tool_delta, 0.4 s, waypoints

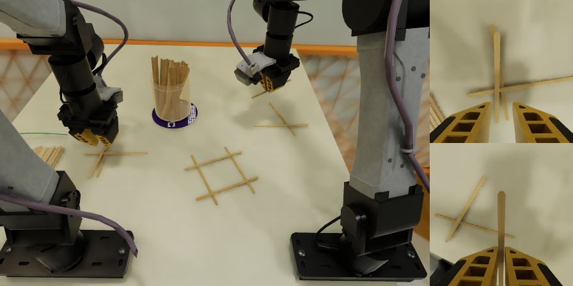R 145 375 552, 1 100 -1, -60 2 80, 4. L -233 411 393, 0 100 -2, 99 -1 -11, 20. Camera 454, 2 72 69, 100 -3 0

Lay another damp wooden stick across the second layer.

R557467499500501553497 L499497507500501503500
